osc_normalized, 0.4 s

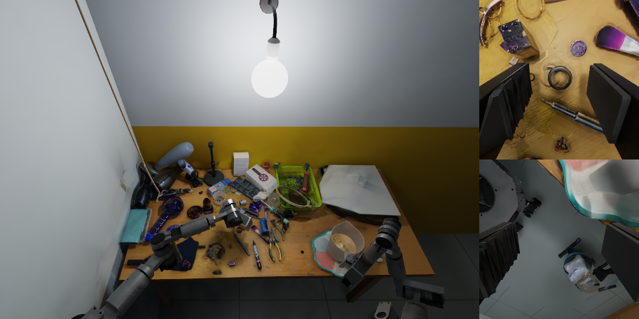R 281 -448 115, 0 1 -100, 66 -75 0, 72. L 528 2 57, 25 -15 -96, -50 -87 0, 48. Camera -89 16 1133, 70 -1 -71, 1 -100 2

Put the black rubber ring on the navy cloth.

[0.000, 0.000, 0.000, 0.000, 0.000, 0.000, -1.00, -0.005, -0.008, -0.043, -0.003, -0.001, -0.002, -0.18]
